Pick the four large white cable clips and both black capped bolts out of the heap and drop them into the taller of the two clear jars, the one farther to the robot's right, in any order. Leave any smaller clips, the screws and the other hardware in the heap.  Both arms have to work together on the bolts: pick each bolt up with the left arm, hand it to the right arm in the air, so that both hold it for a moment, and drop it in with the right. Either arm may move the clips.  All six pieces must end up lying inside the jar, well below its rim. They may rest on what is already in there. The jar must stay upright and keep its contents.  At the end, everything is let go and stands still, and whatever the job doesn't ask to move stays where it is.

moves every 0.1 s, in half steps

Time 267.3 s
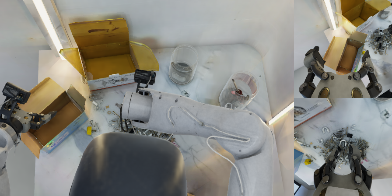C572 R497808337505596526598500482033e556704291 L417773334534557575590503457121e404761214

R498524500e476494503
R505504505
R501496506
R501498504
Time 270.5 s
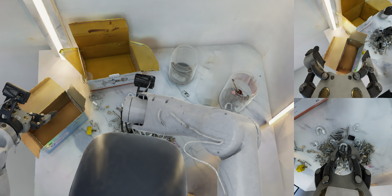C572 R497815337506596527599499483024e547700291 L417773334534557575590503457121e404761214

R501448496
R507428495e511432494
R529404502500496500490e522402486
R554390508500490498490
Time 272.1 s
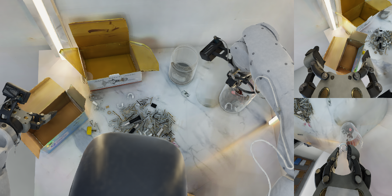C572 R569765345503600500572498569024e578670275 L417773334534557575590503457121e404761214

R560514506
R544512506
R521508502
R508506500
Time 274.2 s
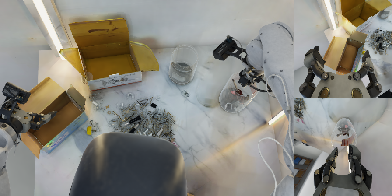C572 R576767346502600499572499569033e581674275 L417773334534557575590503457121e404761214

R478498492
R458496486
R428492475500490502500
R408490469503482504500
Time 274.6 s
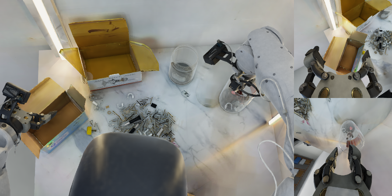C572 R567767342502600499570499571033e580671274 L417773334534557575590503457121e404761214

R384498460503468506500
R371506454501456506500e495490497
R364522449501450506500e493506507
R364536449502452510500
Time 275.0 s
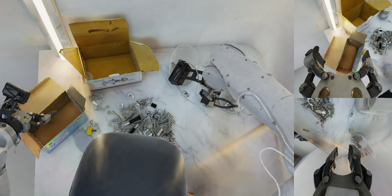C572 R543770333498600502546500589033e578669274 L417773334534557575590503457121e404761214

R372554448500452508500
R378566451499450506500
R382578450499450506500e465550541
R384584451499452506500e464564544
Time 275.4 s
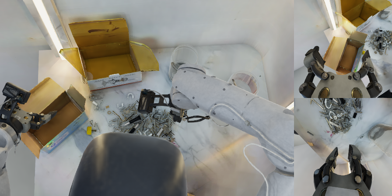C572 R523781326494600502517499598033e573674280 L417773334534557575590503457121e404761214

R389590453500454508500
R395594455500454508500
R426590466499470504500
R450584475498484502500
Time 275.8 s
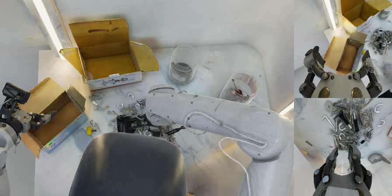C572 R503801318488599500488499599033e563688288 L417773334534557575590503457121e404761214

R477566488498494500500e486560513
R491550494e497550507
R496524499
R498508498
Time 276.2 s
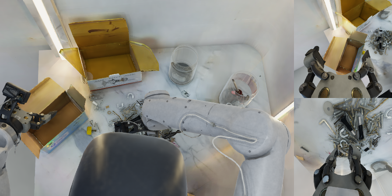C572 R502810316489599499486500599033e561696289 L417773334534557575590503457121e404761214

hold
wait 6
R498510500
R498522500
R500528500
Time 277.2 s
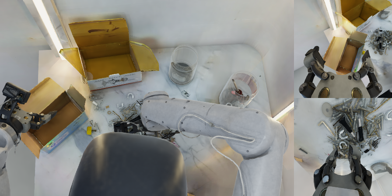C572 R501811317488599499486499599033e560698290 L417773334534557575590503457121e404761214

R502528500
R502522500
R502518500
R502510500
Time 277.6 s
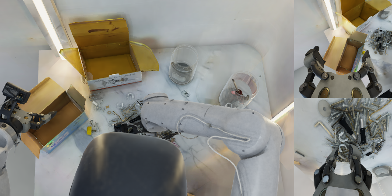C572 R501816317488599499486500599033e559701290 L417773334534557575590503457121e404761214

R502504500
R502502500500500500468
R502502500500500500468
R502502500500500500477
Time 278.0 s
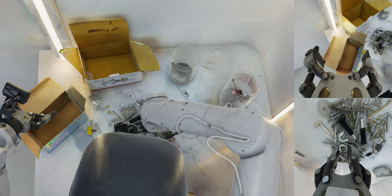C572 R501816317488599499486499599024e559701290 L417773334534557575590503457121e404761214

R502502500500500500477
R504502499500500500477
hold
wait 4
R502488500
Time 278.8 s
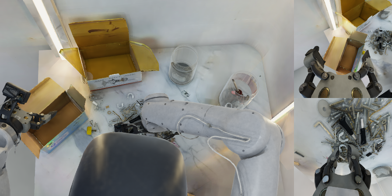C572 R501816316488599499486499599024e560700290 L417773334534557575590503457121e404761214

R502474500
R505444505
R508422509
R529400521502504500490
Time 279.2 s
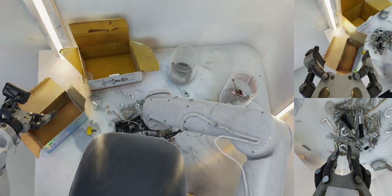C572 R503805316489599498486501599024e564693288 L417773334534557575590503457121e404761214

R550388527502510500490e564440471
R577392540504526497490e574448463
R592402543501540496490
R603408547501544494490
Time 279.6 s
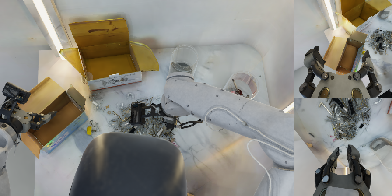C572 R518786322491600499506502600024e576683282 L417773334534557575590503457121e404761214

R605410549501542494490
R612418551500544492490
R614422553500544492490e550488462
R621438554503544493490e547502468
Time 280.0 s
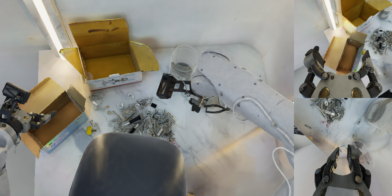C572 R541771331498600500536501593024e584677275 L417773334534557575590503457121e404761214

R618450552501546496490
R626470551499544494490
R627482553501542494490
R610498542501528496490
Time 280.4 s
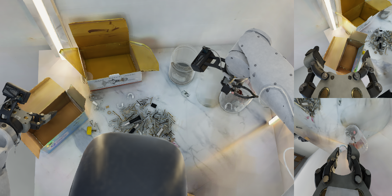C572 R564765341501600500560499580024e589679272 L417773334534557575590503457121e404761214

R590508533500514498490
R564510524500508498490
R546508517
R520504508
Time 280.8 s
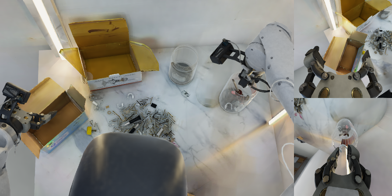C572 R576767345502600500564499576024e589682273 L417773334534557575590503457121e404761214

R507502505
hold
hold
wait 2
R498498500500498500514
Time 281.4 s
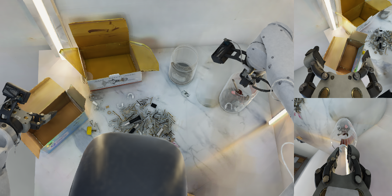C572 R577767345503600499565499576024e589682273 L417773334534557575590503457121e404761214

R498498500500498500509
R498498500500500500507
hold
hold
